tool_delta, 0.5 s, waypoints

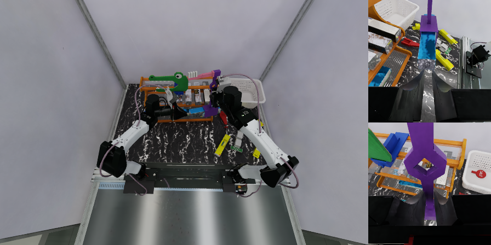R 146 617 510, -30 31 90, 95 5 30, 16. L 0 699 454, 97 13 21, 24 -26 -94, 15. Camera 975, -1 87 49, 100 1 0

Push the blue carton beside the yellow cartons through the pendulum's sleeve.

R500500501501500500484 L493495516500500500501
